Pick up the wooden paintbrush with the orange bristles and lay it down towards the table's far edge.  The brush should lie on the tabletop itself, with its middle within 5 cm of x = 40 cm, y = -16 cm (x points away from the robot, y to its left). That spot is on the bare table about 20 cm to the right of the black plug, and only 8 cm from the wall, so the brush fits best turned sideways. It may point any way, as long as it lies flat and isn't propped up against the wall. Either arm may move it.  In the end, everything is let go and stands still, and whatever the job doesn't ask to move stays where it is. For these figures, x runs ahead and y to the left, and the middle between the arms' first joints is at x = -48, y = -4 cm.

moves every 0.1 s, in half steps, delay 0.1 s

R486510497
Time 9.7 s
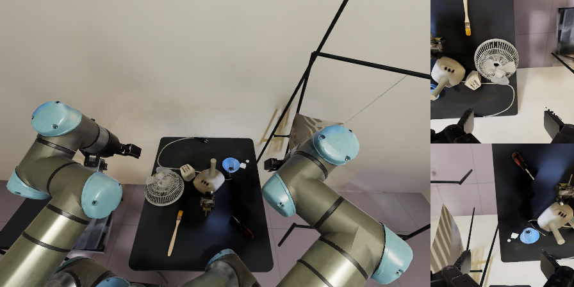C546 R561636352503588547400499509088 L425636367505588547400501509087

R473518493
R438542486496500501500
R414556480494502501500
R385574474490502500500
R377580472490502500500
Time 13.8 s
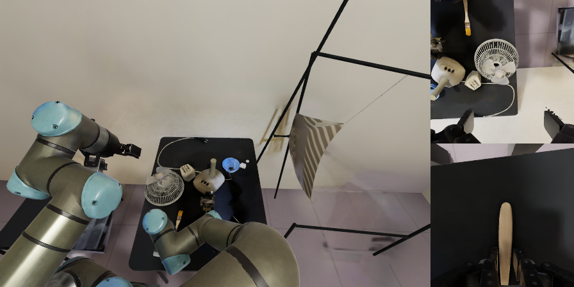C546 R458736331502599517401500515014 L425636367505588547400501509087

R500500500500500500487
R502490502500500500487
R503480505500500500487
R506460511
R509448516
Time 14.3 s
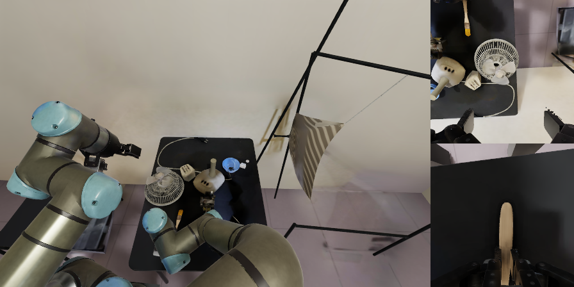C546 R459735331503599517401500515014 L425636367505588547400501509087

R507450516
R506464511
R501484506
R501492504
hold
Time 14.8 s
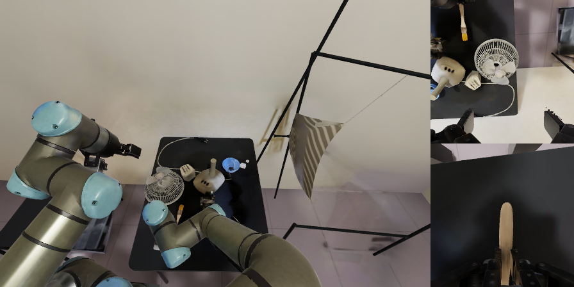C546 R460727334503599517401500515014 L425636367505588547400501509087

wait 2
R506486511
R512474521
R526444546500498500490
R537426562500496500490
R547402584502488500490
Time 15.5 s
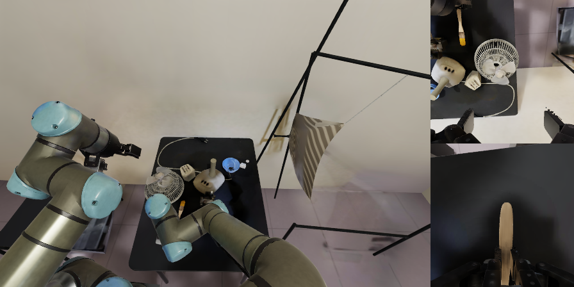C546 R463721339503599517401500514012 L425636367505588547400501509087

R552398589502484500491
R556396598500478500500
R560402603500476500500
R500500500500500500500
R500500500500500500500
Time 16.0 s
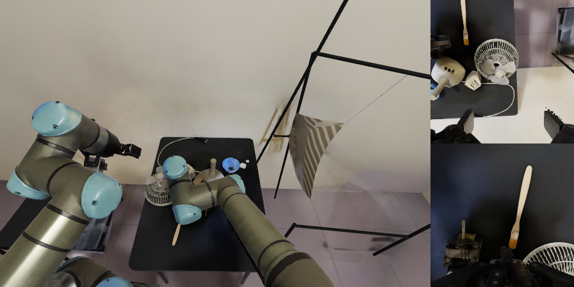C546 R475699360500598518400500500000 L425636367505588547400501509087

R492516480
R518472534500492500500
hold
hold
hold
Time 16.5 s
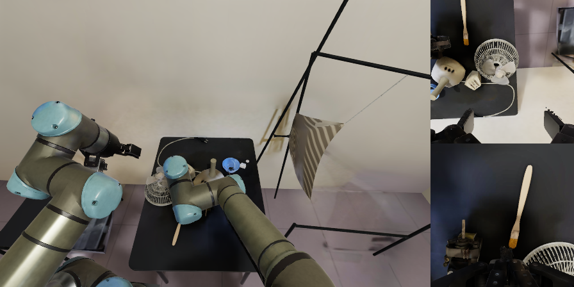C546 R474701358500599517400500501000 L425636367505588547400501509087

hold
R494510489500502500533
R489518482502504500533
R477542459504512499532
R468560445506516499519
R457578427509522498507
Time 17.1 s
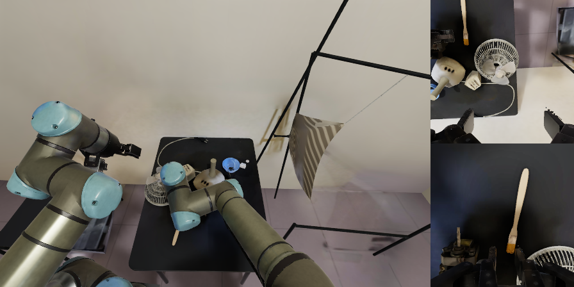C546 R471705353501598519400500505031 L425636367505588547400501509087

R453582424510522500500
R460580431508518500500
R468576445504510499500
R481576472
R488582488
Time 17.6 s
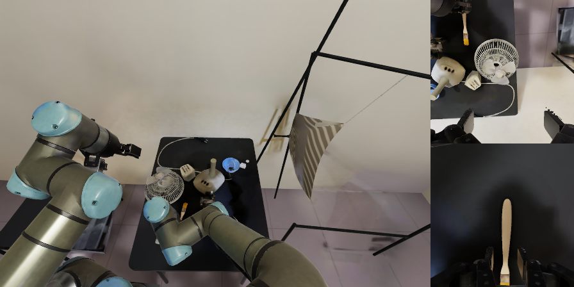C546 R462722339504597524402500518034 L425636367505588547400501509087

R499572504
R501560506
R502538509
R503528507
R504512503498500500489
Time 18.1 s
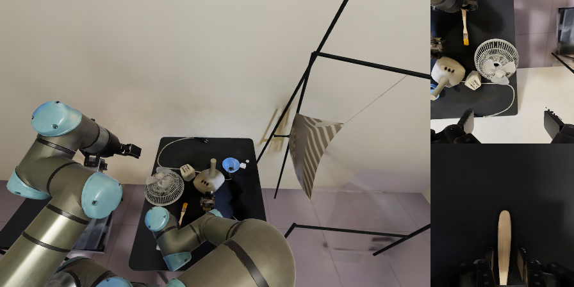C546 R461736340505597524402500518034 L425636367505588547400501509087

R502506500498500500489
R502502500500500500468
R500500502500500500477
R500500502500500500479
R502500500500500500487
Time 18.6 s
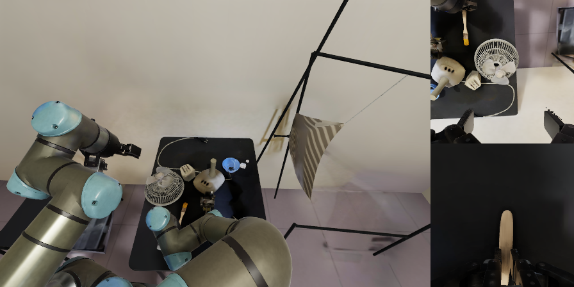C546 R461736340505597524402500518014 L425636367505588547400501509087

R502490502500500500487
R504482503500500500487
R505460507
R506448511
R506450513
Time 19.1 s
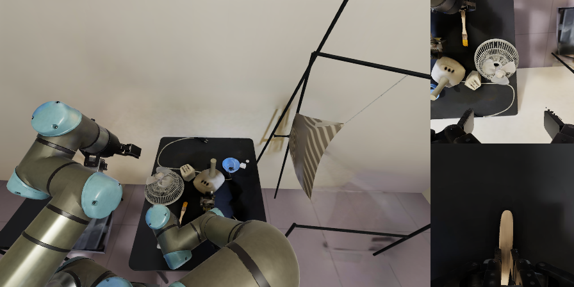C546 R462731340505597524402500517014 L425636367505588547400501509087

R504466509
R503484505
R502492502
hold
hold
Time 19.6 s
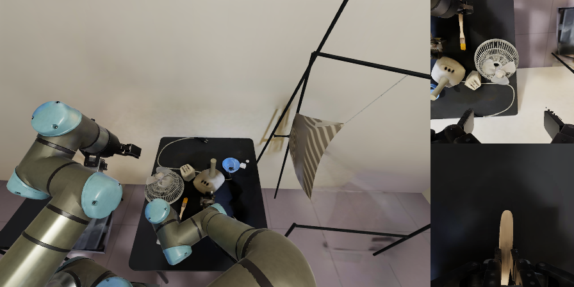C546 R463727341505597524402500517014 L425636367505588547400501509087

R506486509
R511474518
R521442539
R529422552500498500490
R541396571500490500490
R546388578500484500490
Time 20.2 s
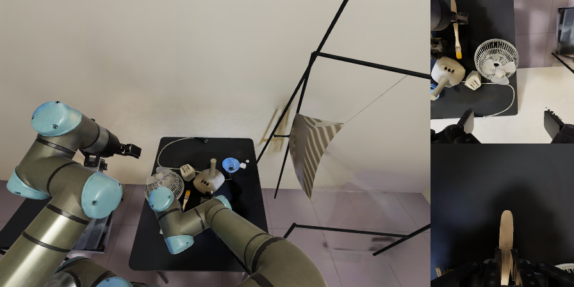C546 R467716348504597524401500517014 L425636367505588547400501509087

R552390589500476500490
R555398594500474500490
R563420606500472500490
R568432615500470500490
R572458624500468500490
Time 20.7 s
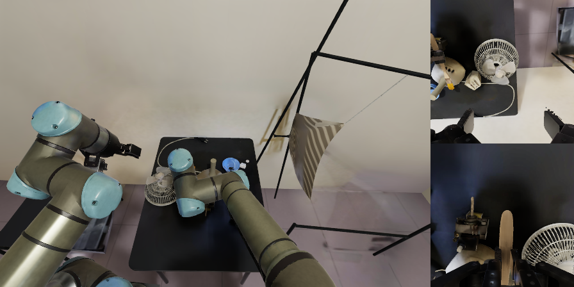C546 R481692372499597524400500496014 L425636367505588547400501509087

R576474626500466500490
R578492627500464500490
R577498629500462500490
R577502629500462500490
R577504629500462500490
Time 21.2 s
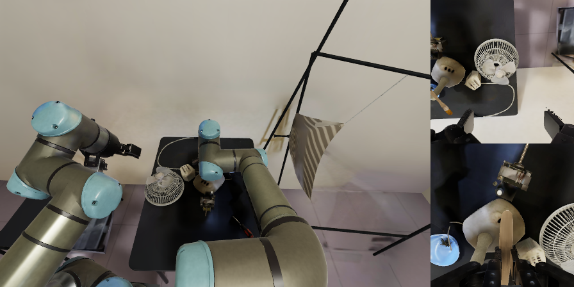C546 R496688398493597524404500470014 L425636367505588547400501509087

R577504629498462500490
R577504629498462500490
R577504629498462500490
R578506627500462502490
R575516628500464502490
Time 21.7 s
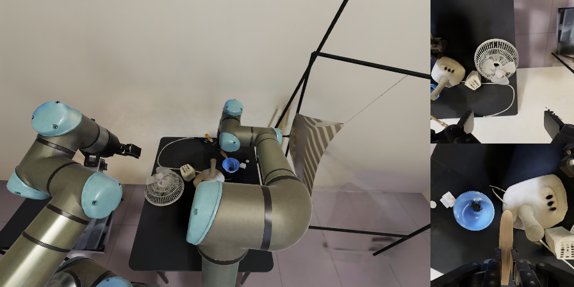C546 R515688430486597520419500441014 L425636367505588547400501509087

R576526626500464500490
R574544624500466500490
R573556620498468500490
R567580609498472500490
R560596599498472500490
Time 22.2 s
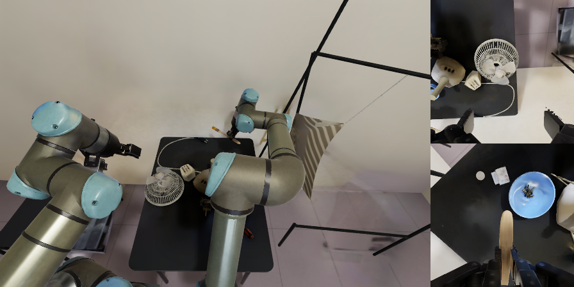C546 R531697458481597515437500422014 L425636367505588547400501509087

R550620581500474500490
R541630571500478500490
R528634546500486500490
R520626532500492500490
R510600514
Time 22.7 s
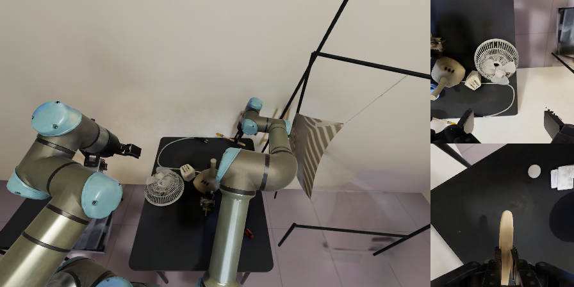C546 R540721471479597513449501414014 L425636367505588547400501509087

R505580507
R500550500
R500538498
R500520498
R500514498
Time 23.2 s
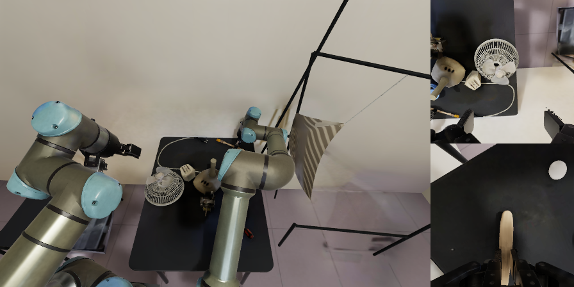C546 R540735473479597513450501413014 L425636367505588547400501509087

R500506498
R500506498
R500506498
R500504500
R500504500
R500504500
R500504500
R500504500
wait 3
R500502500500500500531
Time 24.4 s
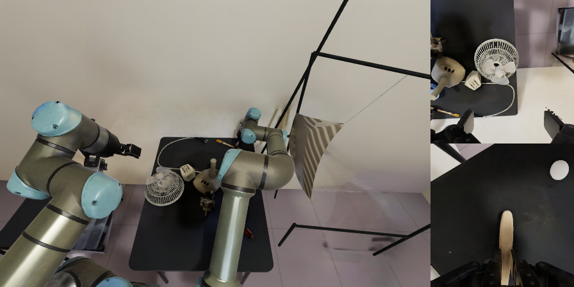C546 R540736473479597512450500413014 L425636367505588547400501509087

R500500500500500500531
R500500500500500500531
R500500500500500500520
R500484500500500500508
R500470498
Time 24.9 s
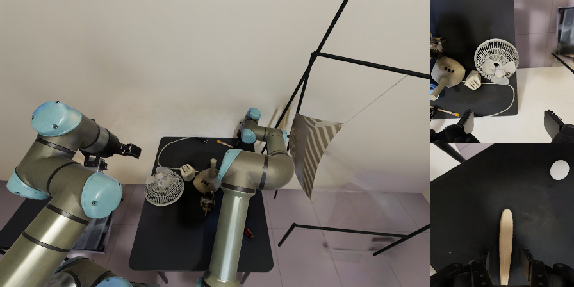C546 R540736473479597512450500413045 L425636367505588547400501509087

R501430494
R506398491
R507382487
R507388485
R504416489
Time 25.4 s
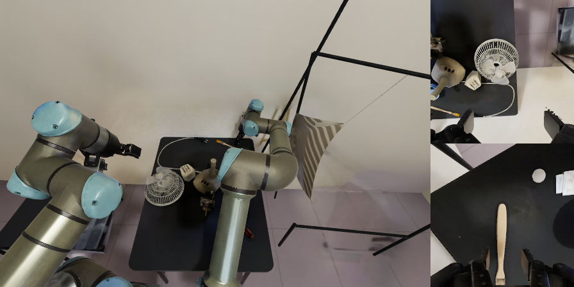C546 R541719470479597512450500413045 L425636367505588547400501509087

R505440493
R503472496
R502482500
R500492500
R500492500
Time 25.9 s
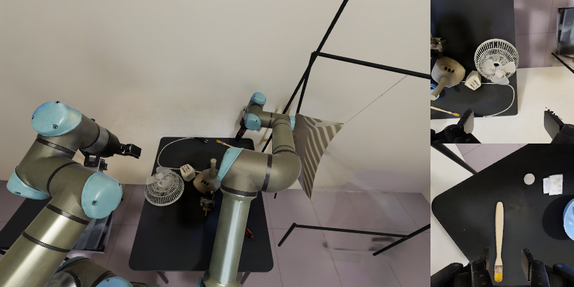C546 R542710469479597512450500413045 L425636367505588547400501509087

R500496500
R500494500
R500494500
R500494500
R500492500
R500492500
R500494500
R500494500
R500494500
R500494500
R500494500
R500496500
hold
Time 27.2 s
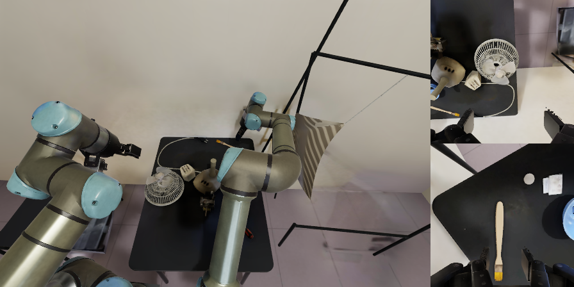C546 R542710469479597512450500413045 L425636367505588547400501509087

hold
hold
hold
hold
hold
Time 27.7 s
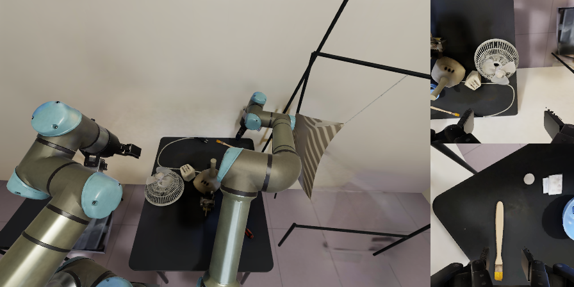C546 R542710469479597512450500413045 L425636367505588547400501509087

hold
hold
hold
hold
hold
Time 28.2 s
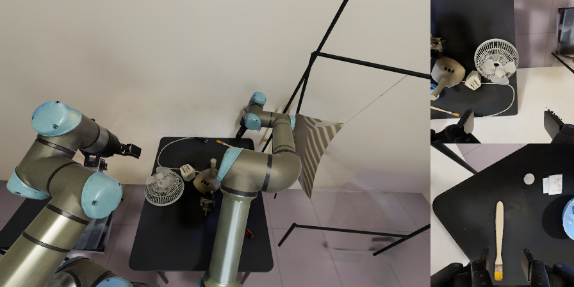C546 R542710469479597512450500413045 L425636367505588547400501509087

done
